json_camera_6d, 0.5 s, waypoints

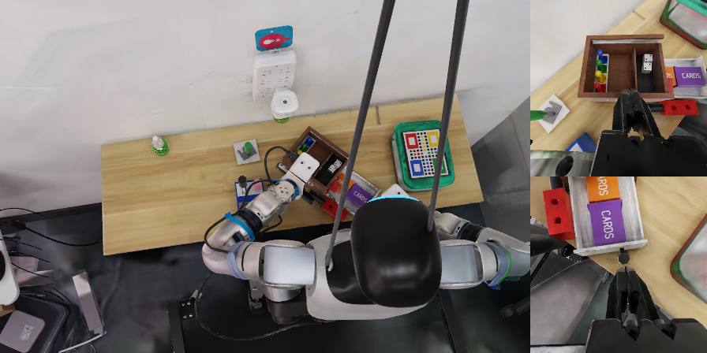R 306 83 1214, -39 -15 91, 72 -66 20, 0. L 103 -7 1180, 46 -36 81, 78 61 -17, 0. Camera 1220, 0 -27 -96
{"right": {"position": [0.306, 0.083, 1.214], "rotation": [-0.569, -0.737, -0.365, 0.724, -0.660, 0.202], "gripper": 0.000}, "left": {"position": [0.103, -0.007, 1.180], "rotation": [0.432, -0.710, -0.557, 0.775, 0.608, -0.173], "gripper": 0.000}}

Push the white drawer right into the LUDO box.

{"right": {"position": [0.261, 0.049, 1.225], "rotation": [-0.570, -0.737, -0.362, 0.724, -0.659, 0.202], "gripper": 0.000}, "left": {"position": [0.101, -0.001, 1.184], "rotation": [0.443, -0.721, -0.533, 0.775, 0.606, -0.177], "gripper": 0.000}}
